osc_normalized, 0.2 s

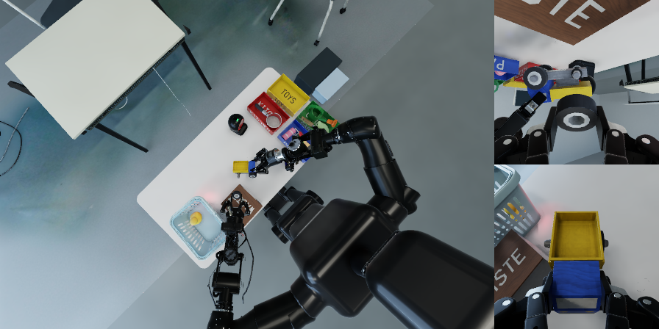R 420 -8 159, 34 69 -64, 63 -67 -38, 47. L 369 156 202, 57 -62 -54, 74 67 1, 41. Camera 385 66 1047, 7 -7 -100, -71 -71 0

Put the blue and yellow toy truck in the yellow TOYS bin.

[-0.067, 0.079, 0.119, 0.122, 0.133, 0.094, 0.97, -0.045, 0.004, 0.094, -0.050, -0.131, 0.055, 1.00]
